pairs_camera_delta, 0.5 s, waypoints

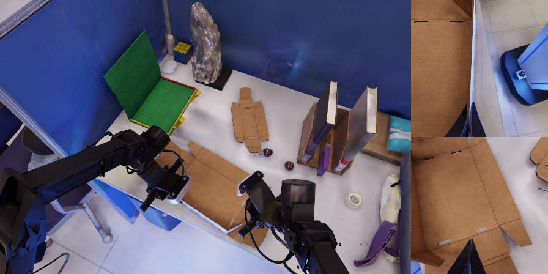R 114 172 685, -40 -4 92, 78 -54 32, 0. L -71 175 732, 57 70 44, -56 72 -42, 2. Camera 747, 0 -51 -86

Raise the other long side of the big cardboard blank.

R: position x=+23 y=-44 z=+33 rotation rx=-0.3 ry=-8.2 rz=-14.1 | L: position x=-2 y=+3 z=+4 rotation rx=-0.1 ry=-0.7 rz=+0.7 grip=-2
